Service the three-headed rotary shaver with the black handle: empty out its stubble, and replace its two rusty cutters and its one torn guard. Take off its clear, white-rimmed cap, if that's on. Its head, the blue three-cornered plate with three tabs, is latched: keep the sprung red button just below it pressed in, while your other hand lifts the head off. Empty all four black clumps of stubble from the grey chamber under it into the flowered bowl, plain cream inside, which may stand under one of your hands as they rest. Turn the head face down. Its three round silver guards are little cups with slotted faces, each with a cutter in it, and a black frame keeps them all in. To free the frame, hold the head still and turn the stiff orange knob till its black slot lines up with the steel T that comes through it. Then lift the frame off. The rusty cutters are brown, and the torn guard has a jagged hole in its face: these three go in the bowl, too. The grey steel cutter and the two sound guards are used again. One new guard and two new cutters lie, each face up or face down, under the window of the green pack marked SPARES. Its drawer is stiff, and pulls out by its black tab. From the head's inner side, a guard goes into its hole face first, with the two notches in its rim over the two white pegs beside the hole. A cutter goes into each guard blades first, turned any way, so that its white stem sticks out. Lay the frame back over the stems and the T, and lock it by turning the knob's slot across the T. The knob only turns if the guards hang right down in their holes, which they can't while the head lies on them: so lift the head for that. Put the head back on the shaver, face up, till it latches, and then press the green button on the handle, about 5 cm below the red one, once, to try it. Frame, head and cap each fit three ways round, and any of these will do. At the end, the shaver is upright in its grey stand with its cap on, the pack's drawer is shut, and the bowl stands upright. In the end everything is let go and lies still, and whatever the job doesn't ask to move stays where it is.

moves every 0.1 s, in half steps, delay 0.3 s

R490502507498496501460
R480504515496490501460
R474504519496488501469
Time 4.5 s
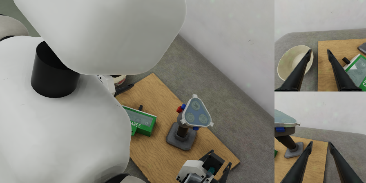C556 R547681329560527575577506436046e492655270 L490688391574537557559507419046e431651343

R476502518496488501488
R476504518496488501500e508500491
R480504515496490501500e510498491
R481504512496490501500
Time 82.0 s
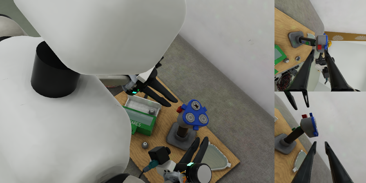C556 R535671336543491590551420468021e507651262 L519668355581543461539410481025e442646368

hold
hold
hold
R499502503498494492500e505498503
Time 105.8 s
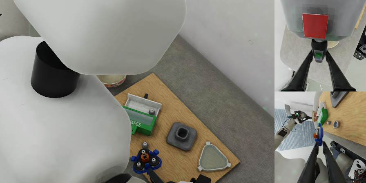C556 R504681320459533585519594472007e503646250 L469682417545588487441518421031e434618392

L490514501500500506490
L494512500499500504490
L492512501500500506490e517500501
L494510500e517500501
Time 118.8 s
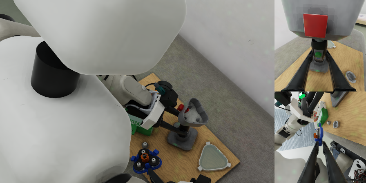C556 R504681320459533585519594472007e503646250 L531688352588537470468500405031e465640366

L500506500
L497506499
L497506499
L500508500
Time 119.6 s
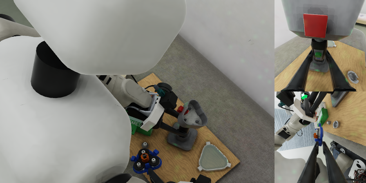C556 R504681320459533585519594472007e503646250 L531690352588537470468500405031e466641363

L500500500
L500500500500500500490
L501498502
hold
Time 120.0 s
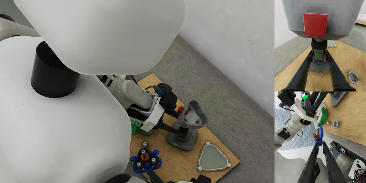C556 R504681320459533585519594472007e503646250 L531690351588536470468500405031e467641361

L501500502500500500516
L501500502500500500516
L500500500500500500513
hold
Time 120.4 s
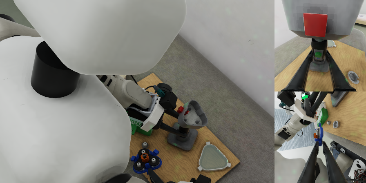C556 R504681320459533585519594472007e503646250 L531690352588536469467499405032e467641362

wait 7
L491496505
L480490509
L482494508
L481496506
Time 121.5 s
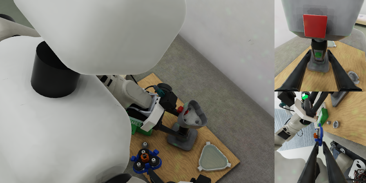C556 R504681320459533585519594472007e503646250 L530690352588536469467499405045e466641362

L477492505
L483494505
L481496500504504511481
L475492495507508521481
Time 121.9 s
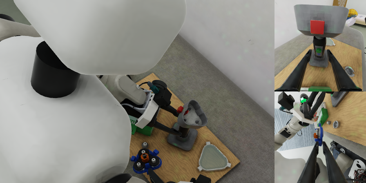C556 R504681320459533585519594472007e503646250 L527688353588535470468499405045e462640369

L480488498506508519490
L481484491507510523500
L474480485509512529500
L474476479511512528500
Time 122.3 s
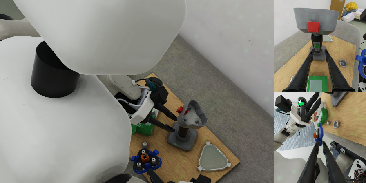C556 R504681320459533585519594472007e503646250 L522687353582547467464498407027e458637376

L477474474511512528500
L478472469511512528500
L477472467511514528500
L481478473509512522500
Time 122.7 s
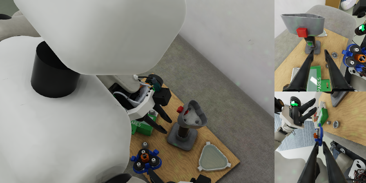C556 R504681320459533585519594472007e503646250 L517683349568564465458496410027e457633381

L486484477507508517500
L485488478507508515500
L487488479504508513500
L488490481504506513500
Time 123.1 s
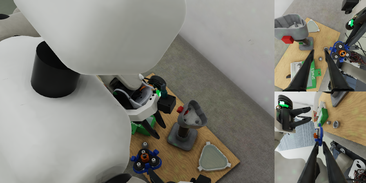C556 R504681320459533585519594472007e503646250 L512678343552578466451494413027e460629383

L488492483506506511500
L488494483505506509500
L491496484505504509500
L491496486503504510500
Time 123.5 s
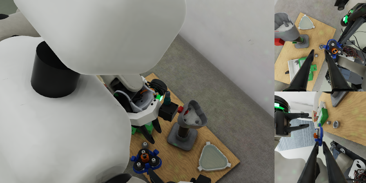C556 R504681320459533585519594472007e503646250 L509676339541585467448492415027e463627382

L492496488502504508500
L496496493
L496498493503502503500
L495500491504502505500
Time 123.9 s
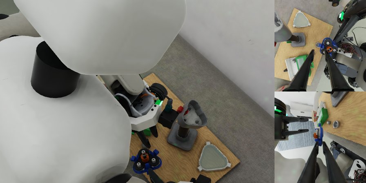C556 R504681320459533585519594472007e503646250 L506675336534588468446491416027e465627381

L494500489502504506500
L495500491
L496500493503502503500
L496500493
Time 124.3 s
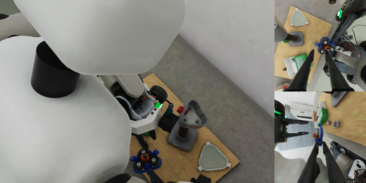C556 R504681320459533585519594472007e503646250 L505675335531590469446490417027e467626380

L498500492501502504500
L496500495
L499500496501502502500
L499500496503502501500
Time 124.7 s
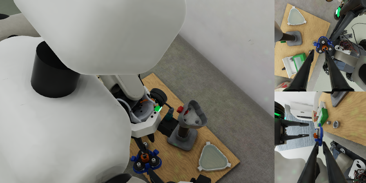C556 R504681320459533585519594472007e503646250 L504675333528591470445490417027e468626379

L499500496503502503500
L497500497
L499500496
L498500494501502502500
